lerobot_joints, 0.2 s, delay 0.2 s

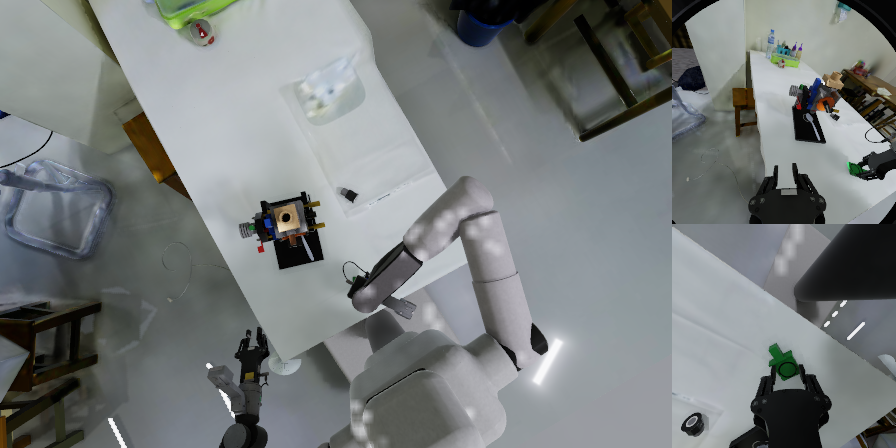R joints 91 18 -125 -117 -23 -15 58, 218 -32 31, -1 0 -100, -48 88 1, 42. L joints -3 117 69 -136 -87 -30 -2, 283 285 146, 70 -41 -59, -32 -91 25, 26. Camera 352 -34 1318, 5 -2 -100, -55 -84 -1
{"right_j1.pos": 91.1, "right_j2.pos": 18.5, "right_j3.pos": -124.9, "right_j4.pos": -116.7, "right_j5.pos": -22.6, "right_j6.pos": -15.2, "right_j7.pos": 57.9, "right_grip.pos": 59, "left_j1.pos": -3.3, "left_j2.pos": 117.1, "left_j3.pos": 69.3, "left_j4.pos": -135.5, "left_j5.pos": -86.8, "left_j6.pos": -30.2, "left_j7.pos": -1.5, "left_grip.pos": 37}

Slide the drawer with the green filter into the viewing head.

{"right_j1.pos": 98.4, "right_j2.pos": 36.9, "right_j3.pos": -125.6, "right_j4.pos": -126.5, "right_j5.pos": -19.8, "right_j6.pos": -18.0, "right_j7.pos": 55.4, "right_grip.pos": 59, "left_j1.pos": -3.3, "left_j2.pos": 117.1, "left_j3.pos": 69.3, "left_j4.pos": -135.5, "left_j5.pos": -86.8, "left_j6.pos": -30.2, "left_j7.pos": -1.5, "left_grip.pos": 38}
